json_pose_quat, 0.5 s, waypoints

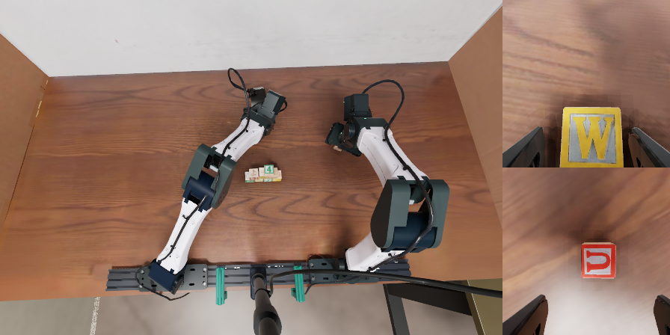R 394 -293 81, 30 -16 -94, -48 -88 0, 65. L 558 -17 17, 68 10 -72, 15 -99 0, 54. Camera 44 15 864, 33 -1 -94, -4 -100 -1
{"right": {"position": [0.394, -0.293, 0.081], "rotation": [0.041, 0.955, -0.242, 0.167], "gripper": 0.065}, "left": {"position": [0.558, -0.017, 0.017], "rotation": [0.026, -0.925, -0.070, -0.372], "gripper": 0.054}}

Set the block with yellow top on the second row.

{"right": {"rotation": [0.038, 0.956, -0.239, 0.164], "gripper": 0.066}, "left": {"position": [0.565, -0.018, 0.025], "rotation": [0.022, -0.922, -0.069, -0.381]}}
